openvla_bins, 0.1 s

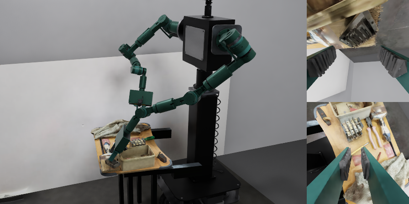R -94 91 2032, -11 99 -13, -99 -11 5, 19. L -232 293 1748, -54 79 28, 6 37 -93, 79. Camera 966, 0 -94 -34

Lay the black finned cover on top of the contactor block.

128 128 128 128 128 128 56 128 129 128 129 129 128 248
